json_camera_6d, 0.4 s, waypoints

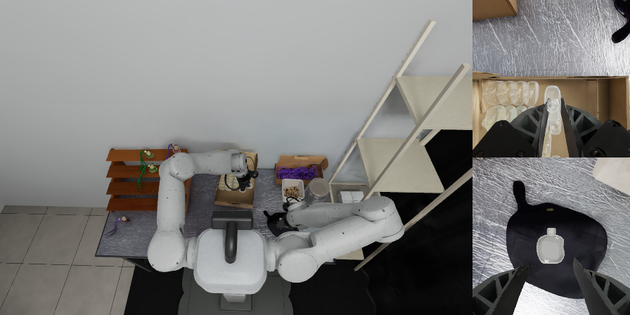R 248 327 1248, -6 37 93, 93 -32 19, 51. L 69 150 1354, 28 51 81, -13 86 -49, 15. Camera 1308, -2 -54 -84
{"right": {"position": [0.248, 0.327, 1.248], "rotation": [-0.365, -0.873, 0.325, 0.929, -0.319, 0.188], "gripper": 0.051}, "left": {"position": [0.069, 0.150, 1.354], "rotation": [0.951, -0.031, -0.309, -0.131, 0.861, -0.491], "gripper": 0.015}}

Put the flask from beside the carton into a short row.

{"right": {"position": [0.248, 0.327, 1.248], "rotation": [-0.364, -0.873, 0.326, 0.930, -0.317, 0.189], "gripper": 0.052}, "left": {"position": [0.075, 0.156, 1.372], "rotation": [0.952, -0.020, -0.306, -0.140, 0.860, -0.490], "gripper": 0.000}}
